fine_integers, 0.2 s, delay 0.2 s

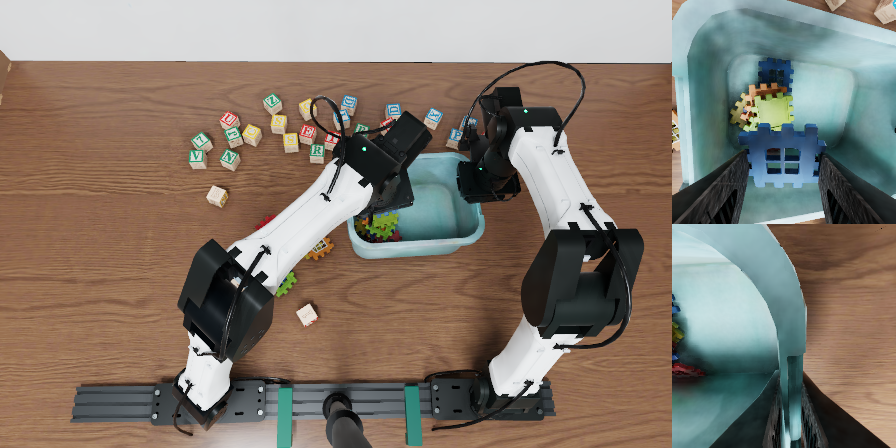R 364 -244 103, -1 1 -100, 6 -100 -1, 13. L 342 -66 145, 22 -22 -95, 17 -95 26, 49. Camera 20 37 893, 35 -2 -94, -1 -100 2
36353,-24439,10315,-31286,-953,229,1290,34200,-6618,14547,28707,2817,2885,4947

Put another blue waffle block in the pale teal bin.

36325,-24433,10326,-31287,-946,252,572,34359,-7082,15279,28573,2672,3211,3776
